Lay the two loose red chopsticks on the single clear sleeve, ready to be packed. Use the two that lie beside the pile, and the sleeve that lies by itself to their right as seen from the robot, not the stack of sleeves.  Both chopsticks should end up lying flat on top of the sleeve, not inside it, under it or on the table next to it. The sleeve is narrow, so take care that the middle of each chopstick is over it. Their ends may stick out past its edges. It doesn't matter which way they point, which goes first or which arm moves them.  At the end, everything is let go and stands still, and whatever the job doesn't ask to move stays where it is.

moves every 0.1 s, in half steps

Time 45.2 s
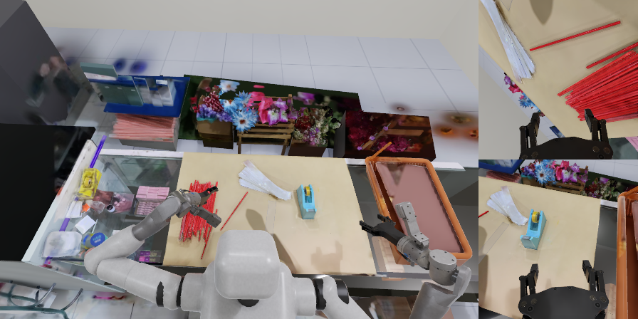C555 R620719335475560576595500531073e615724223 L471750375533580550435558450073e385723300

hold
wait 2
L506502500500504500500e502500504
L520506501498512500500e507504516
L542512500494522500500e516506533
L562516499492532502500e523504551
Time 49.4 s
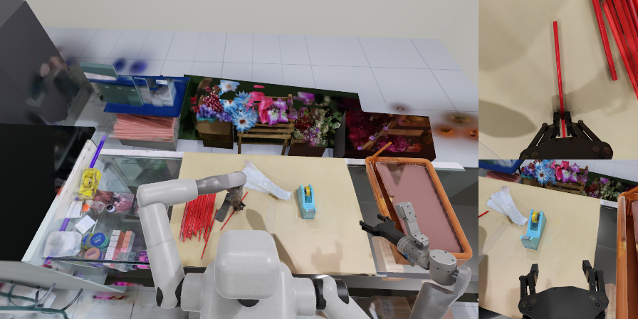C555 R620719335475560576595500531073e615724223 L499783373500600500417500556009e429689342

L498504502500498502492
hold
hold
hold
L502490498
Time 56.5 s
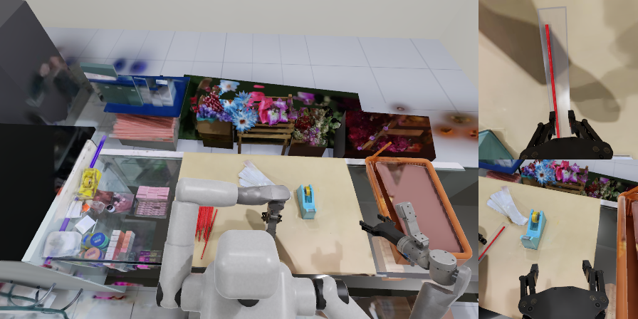C555 R620719335475560576595500531073e615724223 L537774353500600500402500518021e461677340

L418492526502500508500e446484499
L380490529501498510500e418476494
L350490524499498512500e395474484
L333488507495498512500e377476473
L328490487493498510500e368480461
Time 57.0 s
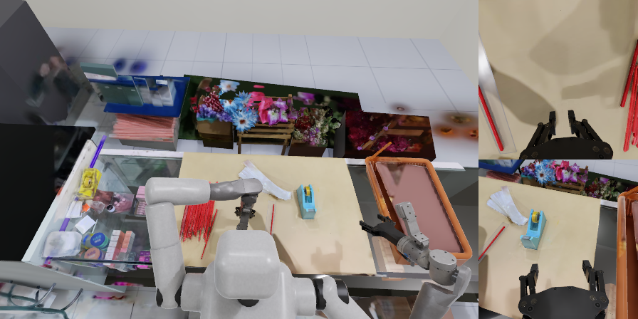C555 R620719335475560576595500531073e615724223 L503771357491600499402491517021e438672336

L334494463492500506500e363488448
L349498440488502501500e365500439
L372502423486504499500e376510431
L399504414486504495500e390520430
L427506414488506491500e406526431
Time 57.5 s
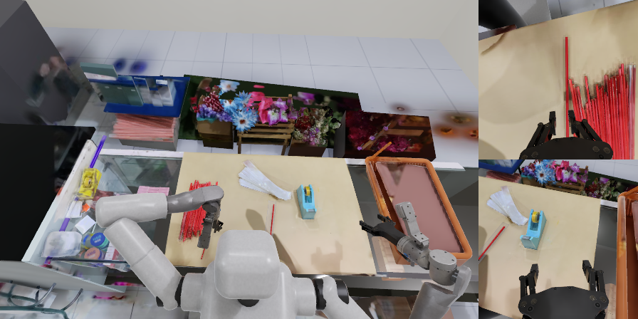C555 R620719335475560576595500531073e615724223 L471771340492599488402494521021e408673321

L450506423490506491500e425528440
L469504440492506494500e448524455
L484502465494504496500e471516472
L493502486e489506487
hold
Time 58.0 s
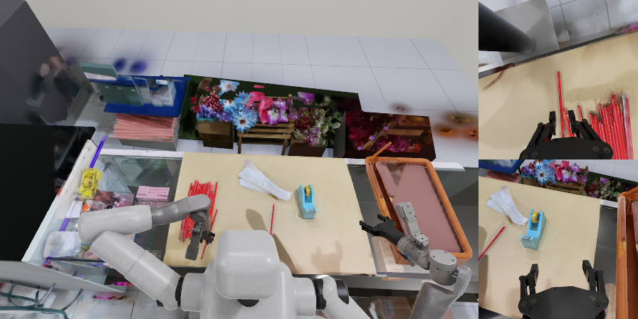C555 R620719335475560576595500531073e615724223 L465772329495598483403500524021e398677312

hold
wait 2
L500512498
L500522496
L499530490
L499530490
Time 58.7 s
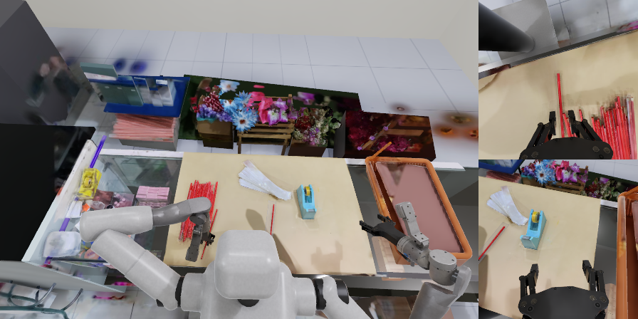C555 R620719335475560576595500531073e615724223 L465776329495599484403499525021e398679314

L499522490
L499522490500500500493
L499526490500500500493
L499522490498500500495
L498516494
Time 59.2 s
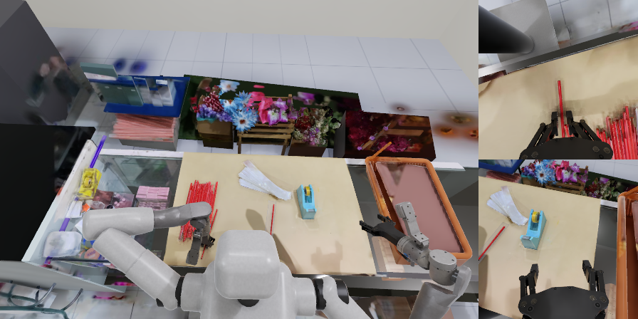C555 R620719335475560576595500531073e615724223 L465781327495599484403499525015e398681315

L500512498500500500495
L500510498500500500495
L498508498498500500489
L496506498498500502492
L498504498
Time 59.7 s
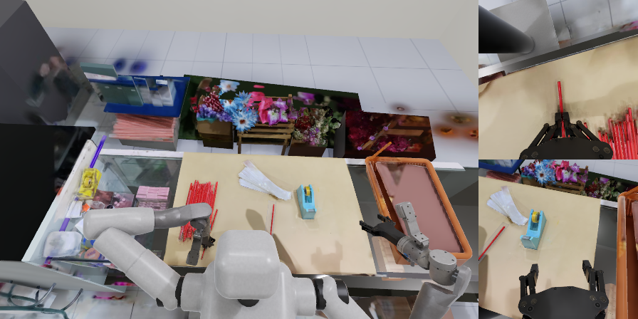C555 R620719335475560576595500531073e615724223 L465782327496599484403500525004e398682316

hold
L498502498
L504502496
L512500495
L516490495
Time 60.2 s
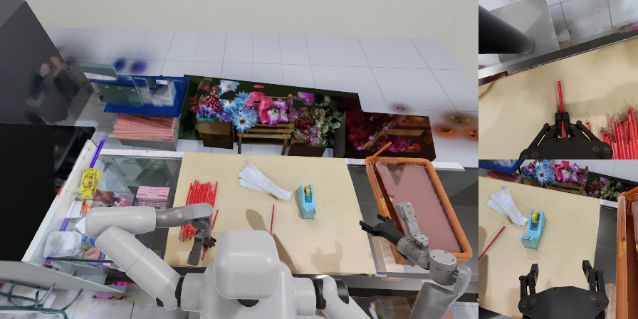C555 R620719335475560576595500531073e615724223 L466782327495599484403499525004e399681317

L514480499
L512472505
L512470507
L510470507
L510472507
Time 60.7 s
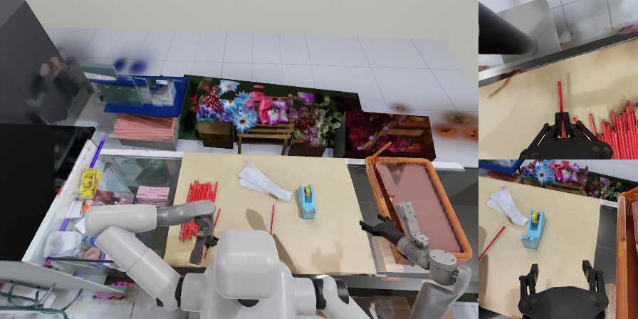C555 R620719335475560576595500531073e615724223 L469776326495598483403500525004e401678317

L512472507
L510478507e514470493
L504490506e510476493
L498496506
hold
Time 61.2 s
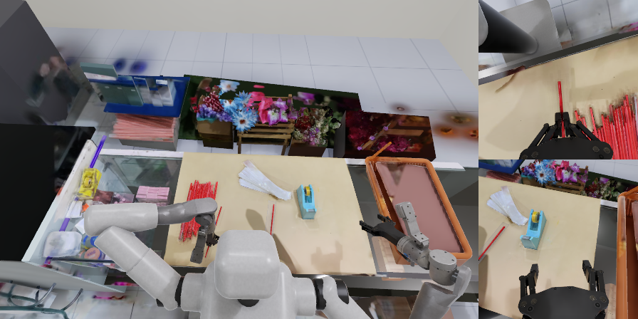C555 R620719335475560576595500531073e615724223 L470772327495598483403500526004e403673316

hold
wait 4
L504500506e504500504
L513500525504498504497e521496521
L532502546508496508497e546492543
L557502561510494509497e571494562
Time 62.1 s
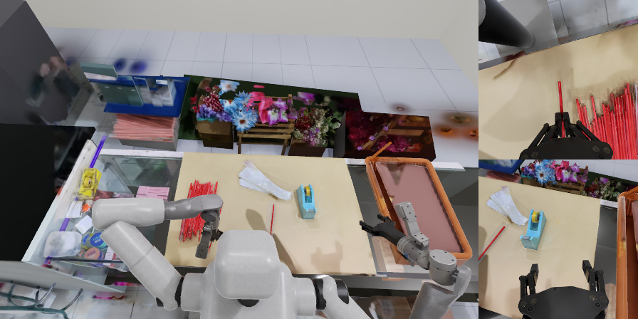C555 R620719335475560576595500531073e615724223 L474772333491599487403495523004e410673322

L583504565508496506497e590502573
L613506556506498504497e608514580
L640510538504498500497e622526579
L660514511500498496497e626540569
L667514485496498494497e625548557
